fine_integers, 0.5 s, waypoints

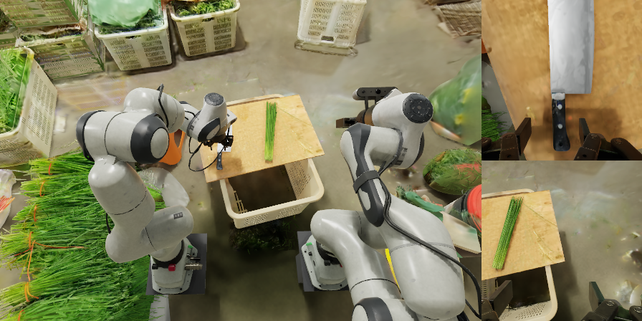R 350 -360 407, 48 -2 -88, 0 -100 3, 88. L 455 130 80, 1 1 -100, -5 -100 -1, 59. Camera -197 45 1205, 46 -1 -89, -2 -100 0
34956,-36032,40678,30170,89,7759,8780,45496,12987,8025,-31303,769,-92,5922

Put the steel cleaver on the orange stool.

34956,-36032,40682,30170,88,7760,8780,46074,12680,1860,-31440,596,-3,5920
